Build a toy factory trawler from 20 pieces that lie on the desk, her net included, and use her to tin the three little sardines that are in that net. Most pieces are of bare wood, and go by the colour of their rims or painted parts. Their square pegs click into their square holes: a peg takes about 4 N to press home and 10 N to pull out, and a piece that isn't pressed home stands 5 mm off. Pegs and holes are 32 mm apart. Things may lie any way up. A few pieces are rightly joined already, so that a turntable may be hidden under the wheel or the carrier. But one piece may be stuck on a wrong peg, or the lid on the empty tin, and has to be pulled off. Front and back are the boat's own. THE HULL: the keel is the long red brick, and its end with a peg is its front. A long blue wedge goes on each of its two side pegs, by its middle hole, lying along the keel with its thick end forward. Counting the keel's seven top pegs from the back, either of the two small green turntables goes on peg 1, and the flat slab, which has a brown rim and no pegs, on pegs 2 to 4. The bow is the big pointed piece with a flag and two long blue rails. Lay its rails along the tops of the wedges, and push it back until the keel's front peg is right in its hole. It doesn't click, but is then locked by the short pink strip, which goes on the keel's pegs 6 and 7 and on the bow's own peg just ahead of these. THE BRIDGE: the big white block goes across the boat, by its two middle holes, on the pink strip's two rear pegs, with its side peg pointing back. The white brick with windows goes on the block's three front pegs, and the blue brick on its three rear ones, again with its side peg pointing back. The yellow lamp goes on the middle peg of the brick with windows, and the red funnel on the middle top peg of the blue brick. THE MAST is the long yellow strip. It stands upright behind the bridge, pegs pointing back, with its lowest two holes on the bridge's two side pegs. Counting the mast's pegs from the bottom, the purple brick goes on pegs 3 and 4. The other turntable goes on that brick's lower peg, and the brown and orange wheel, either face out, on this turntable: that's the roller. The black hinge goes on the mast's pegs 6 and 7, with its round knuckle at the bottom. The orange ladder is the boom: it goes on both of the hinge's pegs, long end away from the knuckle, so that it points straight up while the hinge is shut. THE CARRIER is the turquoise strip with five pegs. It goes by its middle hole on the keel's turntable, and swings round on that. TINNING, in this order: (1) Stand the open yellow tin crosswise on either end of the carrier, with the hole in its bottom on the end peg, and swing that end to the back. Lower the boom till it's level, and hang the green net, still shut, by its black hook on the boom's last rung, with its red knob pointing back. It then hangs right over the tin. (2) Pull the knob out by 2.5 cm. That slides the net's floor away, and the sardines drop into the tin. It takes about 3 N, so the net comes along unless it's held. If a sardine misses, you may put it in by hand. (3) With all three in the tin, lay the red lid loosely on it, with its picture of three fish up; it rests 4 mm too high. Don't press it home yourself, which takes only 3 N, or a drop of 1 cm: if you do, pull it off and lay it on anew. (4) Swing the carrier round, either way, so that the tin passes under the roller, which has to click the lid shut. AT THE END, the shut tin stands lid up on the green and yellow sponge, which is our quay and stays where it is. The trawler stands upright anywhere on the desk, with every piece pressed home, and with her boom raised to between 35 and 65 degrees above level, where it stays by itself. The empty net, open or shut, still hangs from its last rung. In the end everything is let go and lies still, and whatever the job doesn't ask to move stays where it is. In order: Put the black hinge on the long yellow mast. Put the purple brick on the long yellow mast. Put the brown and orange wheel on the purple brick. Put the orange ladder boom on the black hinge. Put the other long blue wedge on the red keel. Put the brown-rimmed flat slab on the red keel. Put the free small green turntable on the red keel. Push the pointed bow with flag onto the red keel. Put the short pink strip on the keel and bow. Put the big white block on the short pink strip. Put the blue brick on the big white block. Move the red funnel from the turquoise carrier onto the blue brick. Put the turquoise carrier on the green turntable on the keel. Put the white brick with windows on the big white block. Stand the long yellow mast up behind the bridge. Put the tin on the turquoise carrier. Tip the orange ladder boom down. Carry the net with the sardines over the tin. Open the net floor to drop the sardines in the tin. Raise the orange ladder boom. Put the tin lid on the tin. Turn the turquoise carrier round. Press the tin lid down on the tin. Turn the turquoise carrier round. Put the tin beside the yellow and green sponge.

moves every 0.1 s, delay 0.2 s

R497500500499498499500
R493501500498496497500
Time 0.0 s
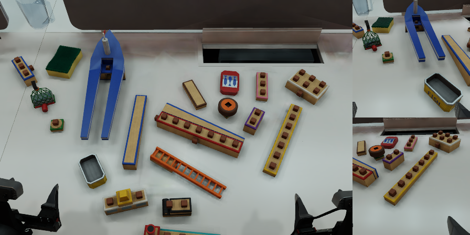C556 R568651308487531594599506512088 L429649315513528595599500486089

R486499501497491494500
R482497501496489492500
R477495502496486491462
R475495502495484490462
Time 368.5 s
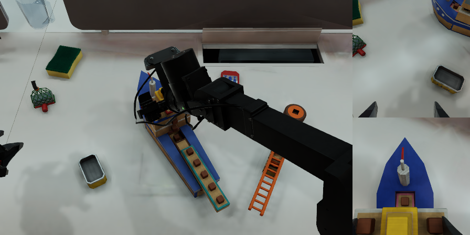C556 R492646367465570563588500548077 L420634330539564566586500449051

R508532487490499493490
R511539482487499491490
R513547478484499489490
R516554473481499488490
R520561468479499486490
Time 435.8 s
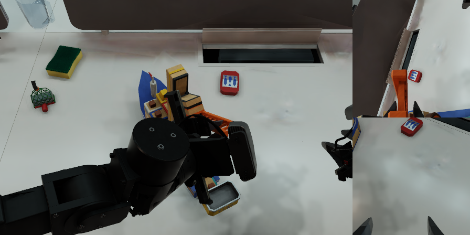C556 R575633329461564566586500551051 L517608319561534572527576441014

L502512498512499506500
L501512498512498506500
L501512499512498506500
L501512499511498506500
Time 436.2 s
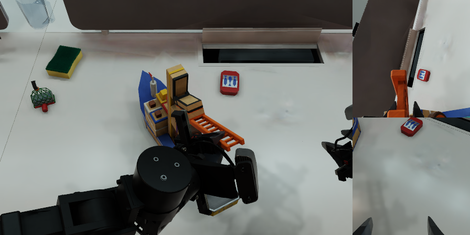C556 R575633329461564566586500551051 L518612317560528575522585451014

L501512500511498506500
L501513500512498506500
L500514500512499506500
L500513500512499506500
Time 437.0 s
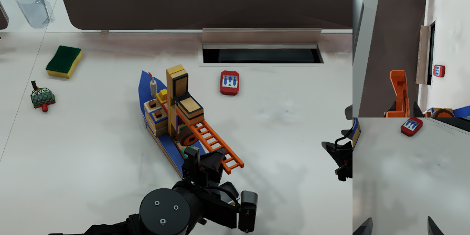C556 R575633329461564566586500551051 L520623315556514581508597478014

L498513502511499506500
L498511503510498505500
L498508503508498504500
L498507503506498503500
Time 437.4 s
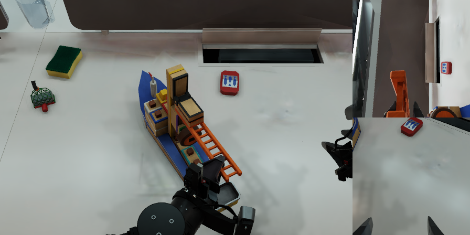C556 R575633329461564566586500551051 L520628315556507582502599490014

L497507504506498503500
L497509504506498504500
L497507504505499504500
L498506503505499503500
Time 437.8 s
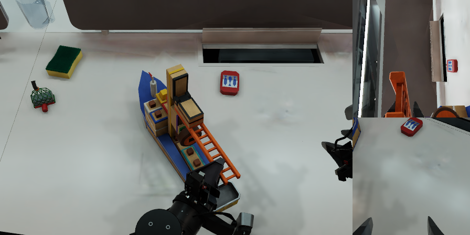C556 R575633329461564566586500551051 L520631316556502583499600498014

L498507503505499503500
L499506502503499502500
L499503502
L499504502500499501513
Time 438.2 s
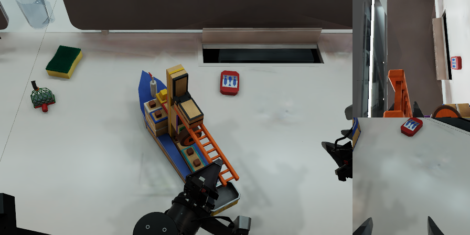C556 R575633329461564566586500551051 L519632316556499583496600504014

L499504502500499501513
L499503502500499501508
L499502502
L499502501
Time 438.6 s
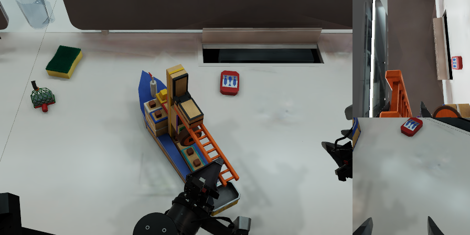C556 R575633329461564566586500551051 L519633316555498583496600504027

L499502502
L499502501
L499502501
L499502501
L499502502
L499502502
L499502501
L499502501
L499502501
L499502502
L498502502
L498501501
L499502501
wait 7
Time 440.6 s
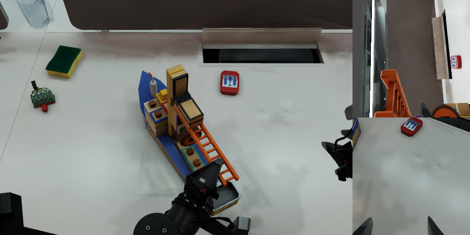C556 R575633329461564566586500551051 L519633316555499583495600504027

L496500494
L492500487
L483501481499499498500
L477502479498498497500
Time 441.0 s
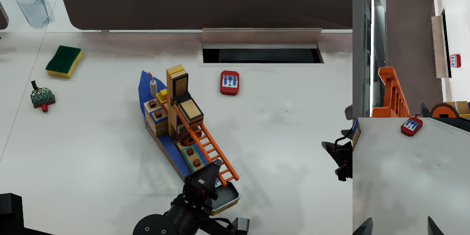C556 R575633329461564566586500551051 L518634315555499584495600504027

L469504491495493492500
L464505503493490487500
L475503506495492489500
L475502509494492487540
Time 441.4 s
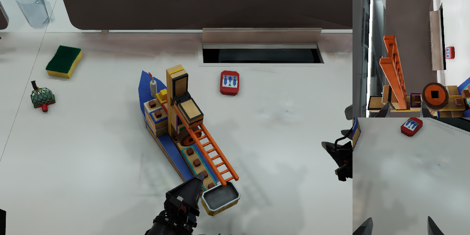C556 R575633329461564566586500551051 L509635310550499586500600501027

L471504512493490485540
L477503510495492489533
L477503511495492489514
L471505514493491487505
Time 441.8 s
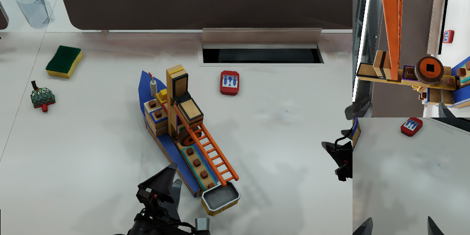C556 R575633329461564566586500551051 L499637314539499592515599494064

L477504511494492489500
L478506511494492489500
L474508515493491488500
L478506512494493491500
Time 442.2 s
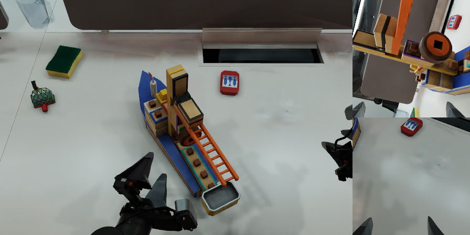C556 R575633329461564566586500551051 L489638319529501596531595490073

L479507512494493490500
L474509515493491488500
L480507511494493491500
L479507512494493490500
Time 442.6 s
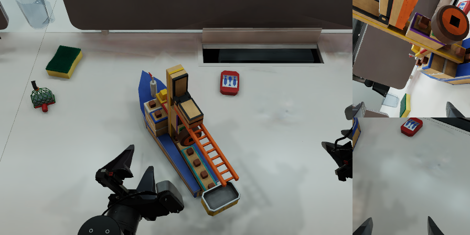C556 R575633329461564566586500551051 L481639324519504598543590488073

L474509516493491488500
L480508512494493491500
L481509512493494490500
L476509517492492488500
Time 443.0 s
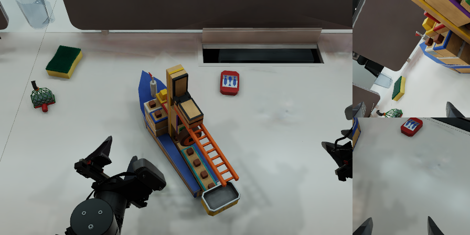C556 R575633329461564566586500551051 L470641331506510599557581488073

L482507513494494491500
L482509512494494490500
L477509516493492488500
L481506513494494490500
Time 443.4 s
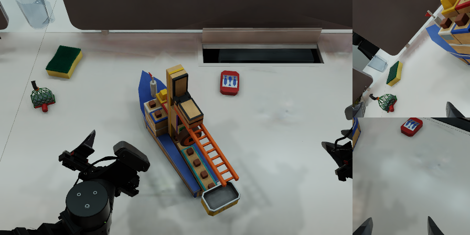C556 R575633329461564566586500551051 L463643335499516599567574489073

L482508513494494490500
L477510517493492488500
L482507513494493490500
L482508513494494489500
